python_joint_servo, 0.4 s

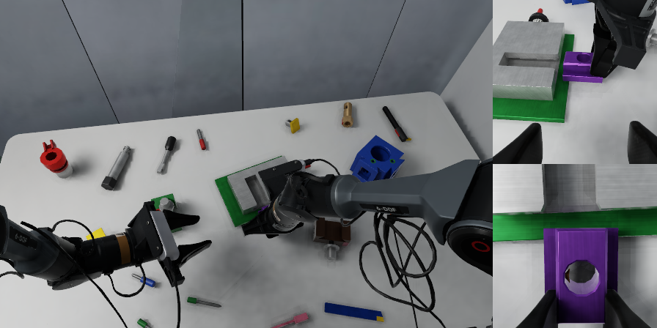R joints 46 117 -63 -17 30 47, 295 -54 37, 23 6 -97, 22 -97 0, 27. L joints -3 112 -27 71 -63 -9, 269 104 103, 29 -86 -42, -95 -32 2, 52. Camera 10 48 710, 55 -8 -83, -14 -99 0
right.servo_j([0.794, 2.046, -1.095, -0.305, 0.532, 0.818])
right.gripper.move(0.027)
left.servo_j([-0.047, 1.958, -0.471, 1.246, -1.104, -0.163])
left.gripper.move(0.052)

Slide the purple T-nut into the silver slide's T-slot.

right.servo_j([0.795, 2.063, -1.115, -0.332, 0.529, 0.813])
right.gripper.move(0.000)
